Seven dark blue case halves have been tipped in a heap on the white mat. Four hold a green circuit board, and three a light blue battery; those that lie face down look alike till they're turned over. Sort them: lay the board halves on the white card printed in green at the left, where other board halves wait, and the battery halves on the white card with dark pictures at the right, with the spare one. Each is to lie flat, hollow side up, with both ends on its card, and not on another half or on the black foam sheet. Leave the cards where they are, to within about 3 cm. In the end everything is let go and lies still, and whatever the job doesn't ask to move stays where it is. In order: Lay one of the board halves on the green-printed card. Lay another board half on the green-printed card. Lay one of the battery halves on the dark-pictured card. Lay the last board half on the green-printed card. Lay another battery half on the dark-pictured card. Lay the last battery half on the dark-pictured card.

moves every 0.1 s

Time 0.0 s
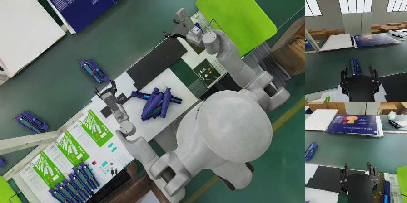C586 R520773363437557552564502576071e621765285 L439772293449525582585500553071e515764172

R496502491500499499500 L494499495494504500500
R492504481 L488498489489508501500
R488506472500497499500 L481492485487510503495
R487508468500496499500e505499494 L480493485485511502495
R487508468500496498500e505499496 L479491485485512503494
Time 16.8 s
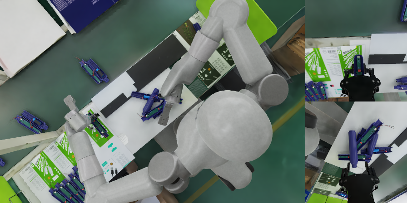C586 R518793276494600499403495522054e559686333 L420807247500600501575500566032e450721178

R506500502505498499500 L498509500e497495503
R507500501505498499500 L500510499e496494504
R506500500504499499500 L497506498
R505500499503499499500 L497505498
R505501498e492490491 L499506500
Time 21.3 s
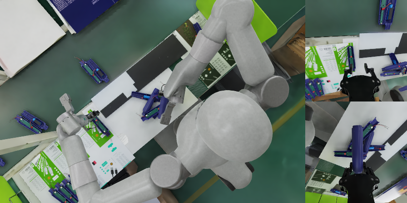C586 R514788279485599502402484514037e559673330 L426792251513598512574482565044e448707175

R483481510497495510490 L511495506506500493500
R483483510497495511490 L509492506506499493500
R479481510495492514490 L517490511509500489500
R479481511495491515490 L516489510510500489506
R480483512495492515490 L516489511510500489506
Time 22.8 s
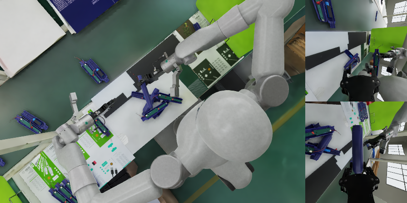C586 R486767290428553455447416486037e593684345 L454775269564552556539415535053e449705173

R488498508494492515490e510537506 L519492511510501488505e496501509
R488499508493492515490 L518491511509500488500
R488500506494491514490 L518490512510500488500
R487499505494491514490 L520492511510501488500
R488500504494492514490e486529498 L519493510509501489500
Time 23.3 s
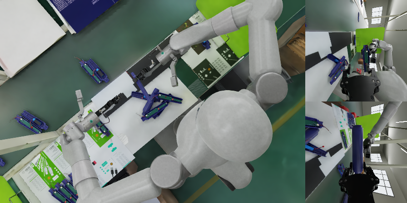C586 R479765293426526438476404489037e591698346 L463768276573526563520403516056e447708177

R489502504495493512490e486528497 L517495508507500490500
R493502502496495508490 L512496506505500492500
R494501501497495507490 L510497505504500494500
R494500501497495508490 L509497505504500495500
R494501501497496506490 L509497504504501495500
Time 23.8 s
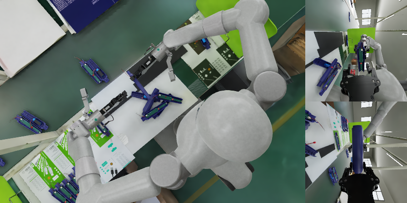C586 R476764295429511430492401493037e585707344 L468766279575511565509401508056e447711180

R496501500498497504490 L507498503503501496500
R497500500499498503490 L506500503502500496505
R497500500499498503490 L506499503503500496505
R498500499499498503490 L506499503503500496500
R498500499 L506499503502500497500
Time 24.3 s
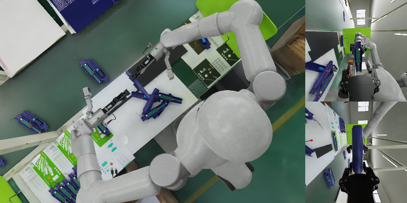C586 R474764296432505427498400495037e582710343 L471764280576502565501400502060e447714182

L504500502
L502500501
hold
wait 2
L507500505499501501500
L513499511498501503500
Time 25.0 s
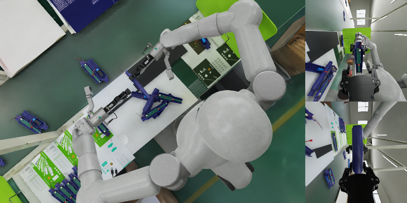C586 R474764295432504427499400495037e581711343 L473765282576503565502400503060e447714183

L517497514499501503500
L515496512
L513498510500501502500
L508498506
L506498506
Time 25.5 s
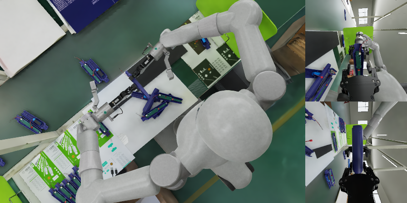C586 R474764295432504427499400495037e581711343 L479764287576506565505400503060e446714184

L506499506
L507499506
L506500505
L505500504
L505500503
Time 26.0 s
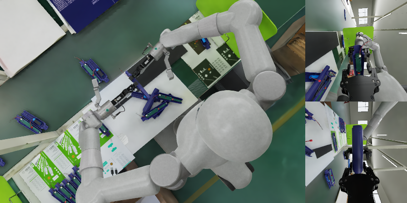C586 R474764295432504427499400495037e581711343 L482764289576506565505400503060e446714185

L506500504
L505500503
L503500501500500500460
L501500500499500500460
L501500500500500500460
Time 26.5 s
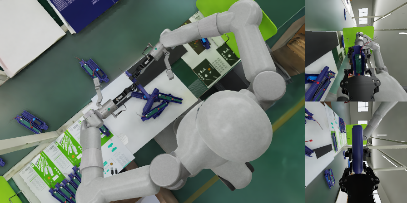C586 R474764295432504427499400496037e581711343 L483764290576506565505400504036e446715185

L500500500500500500465
L500500500500500500465
L500500500500500500465
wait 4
R500500500499500501520
R500500501499500501520
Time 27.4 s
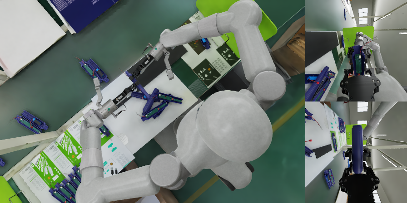C586 R474764295432503427499400496045e581711343 L483764290576506565505400503036e446714185

R501501501500500500517
R502501501
R508500508 L493501492
R515500516 L486502485499500501490
R518499524501500498500 L479508480494499506490
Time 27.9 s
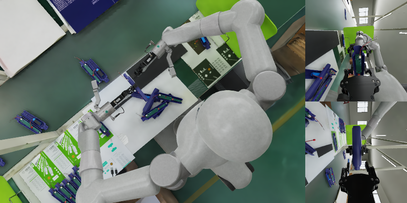C586 R477764298432503427499400496056e583710343 L481764287576507564505400504036e446714184

R518497527503500497500 L478511479491499510490
R512492531507501494500 L480511481490499513490
R508489532510501491500 L482512483488500515490
R504485532513500490500 L482511484488500515490
R502485531514500489500 L482510484489500514490
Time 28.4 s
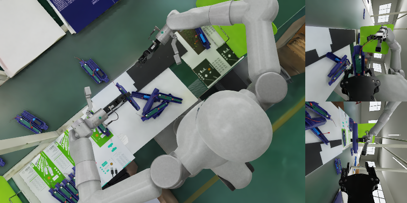C586 R483761313435526429483404480056e590698346 L470773276570541559531409527036e448706175

R501486529514500489500 L481511482488499514490
R502487527514500489500 L480512481488499514490
R504490526514500488500e501475497 L480512481489500514490
R505491525514500488500e500477497 L479512481489500514490
R505492523514500489500 L478511480489500514490
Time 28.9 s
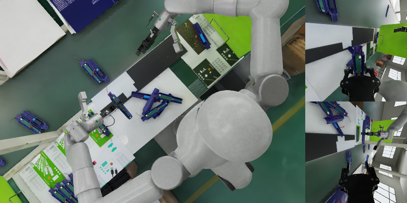C586 R486758326444557440462418458056e590684344 L459781266555570547552428546036e450702169

R506495522514500489500 L478511480490500513490
R507497520514499488500 L479511480490500512490
R509499519514499488500 L478512479490500512490
R510500517515500488500e495486495 L478511480491500511490
R511502517515500487500e497490496 L478511480491499511490
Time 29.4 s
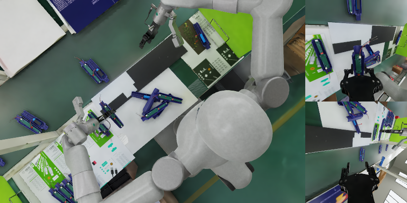C586 R490758336459580456447440440056e586674341 L449787256539586533565449556036e451700167

R511502513513500488500 L478511480491499511490
R512505513513499488500 L478510480492500510490
R514507512514499488500 L478510479492500509490
R515509511514500488500e494496497 L477510478492500509490
R516510509514499488500e496502500 L476510479492499509490
